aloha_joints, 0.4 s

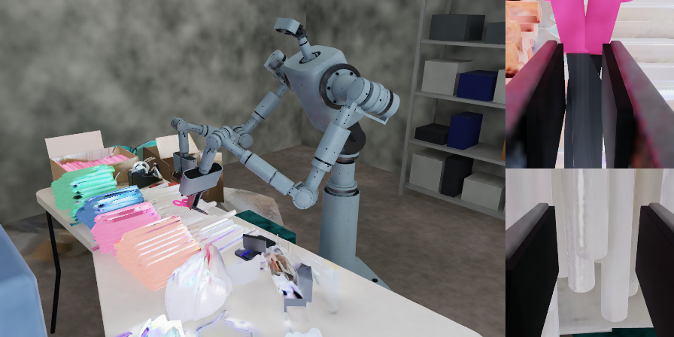R joints 161 -90 -100 -68 8 110 -8, 620 -224 98, -1 2 -100, 32 -95 -2, 32. L joints -144 -92 127 -99 -25 93 19, 656 111 193, 20 -41 -89, -90 -43 0, 14. Base. Head 0 63. Camera 905 1623 887, -29 -89 -34, -95 31 0
[-2.506, -1.598, 2.215, -1.727, -0.443, 1.631, 0.331, 0.16, 2.818, -1.576, -1.748, -1.181, 0.147, 1.926, -0.143, 0.36, 0.000, 0.000, 0.000, 0.000, 1.098]

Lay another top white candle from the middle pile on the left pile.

[-2.493, -1.600, 2.231, -1.748, -0.425, 1.634, 0.312, 0.00, 2.811, -1.578, -1.748, -1.162, 0.147, 1.897, -0.143, 0.34, 0.000, 0.000, 0.000, 0.000, 1.096]
